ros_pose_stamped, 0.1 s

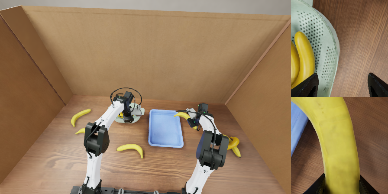R 472 -364 99, 43 0 -90, 39 -90 19, 32. L 446 110 140, 16 -14 -98, -96 -25 -12, 57. Camera -49 -19 901, 69 3 -72, 6 -100 2
right_pose: {position: {x: 0.4722, y: -0.3636, z: 0.0989}, orientation: {x: 0.950, y: 0.217, z: 0.217, w: 0.051}}
right_gripper: {position: 0.0319}
left_pose: {position: {x: 0.4458, y: 0.1098, z: 0.1399}, orientation: {x: 0.783, y: -0.612, z: 0.109, w: 0.007}}
left_gripper: {position: 0.0574}

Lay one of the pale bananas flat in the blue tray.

right_pose: {position: {x: 0.4887, y: -0.3259, z: 0.1004}, orientation: {x: 0.929, y: 0.294, z: 0.222, w: 0.024}}
right_gripper: {position: 0.0000}
left_pose: {position: {x: 0.4018, y: 0.1053, z: 0.1481}, orientation: {x: 0.787, y: -0.609, z: 0.098, w: 0.004}}
